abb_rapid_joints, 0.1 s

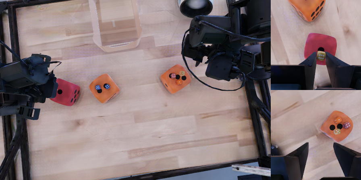R joints -7 77 59 -67 -14 -71, -7 -227 149, -23 12 -97, 44 90 0, 47. L joints 5 63 44 -59 6 21, -7 256 125, -8 -24 -97, -95 31 0, 15. Camera -97 -2 703, 9 0 -100, -14 -99 -1
T_ROB_R: MoveAbsJ [-7.5,76.5,58.8,-67.2,-14.2,-71.2], vmax, fine, tool0;
T_ROB_R: g_MoveTo 47.4;
T_ROB_L: MoveAbsJ [5.3,62.9,44.5,-58.7,5.7,21.0], vmax, fine, tool0;
T_ROB_L: g_MoveTo 14.7;

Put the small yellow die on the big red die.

T_ROB_R: g_MoveTo 47.6;
T_ROB_L: MoveAbsJ [4.0,63.6,41.3,-54.4,5.3,19.4], vmax, fine, tool0;
T_ROB_L: g_MoveTo 0.0;
